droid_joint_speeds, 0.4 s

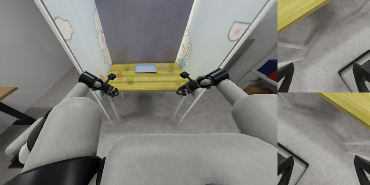R joints -1 54 7 -134 25 74 -37, 509 -260 156, 43 30 -85, 57 -82 1, 89. L joints -1 54 7 -133 24 74 -37, 509 260 155, 43 -30 -85, -57 -82 0, 89. Torso joints 600. Base. Camera 67 57 596, 70 1 -72, -1 -100 -2

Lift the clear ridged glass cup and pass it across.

[0.00, 0.00, 0.00, 0.00, 0.00, 0.00, 0.00, 0.01, 0.00, 0.00, 0.00, 0.00, 0.02, 0.00, 0.00, 0.01, 0.067, 0.000, 0.000, 0.000]
